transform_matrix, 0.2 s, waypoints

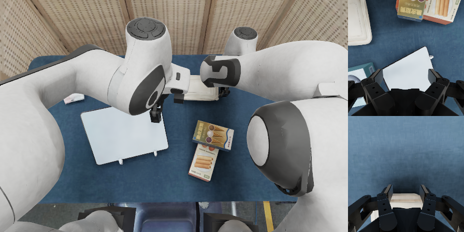R 601 -204 55, -1 0 -100, -100 -2 1, 52. L 410 44 239, 0 -1 -100, -100 6 0, 85. Camera 137 -19 826, 38 2 -92, 6 -100 0
right matrix: 0.025 -1.000 -0.005 0.601 -1.000 -0.025 0.000 -0.204 0.000 0.005 -1.000 0.055; gripper: 0.052
left matrix: -0.059 -0.998 0.001 0.410 -0.998 0.059 -0.008 0.044 0.008 -0.001 -1.000 0.239; gripper: 0.085

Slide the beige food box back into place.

right matrix: -0.002 -1.000 -0.009 0.609 -1.000 0.002 -0.007 -0.193 0.007 0.009 -1.000 0.046
left matrix: -0.059 -0.998 0.003 0.410 -0.998 0.059 -0.009 0.044 0.008 -0.003 -1.000 0.239
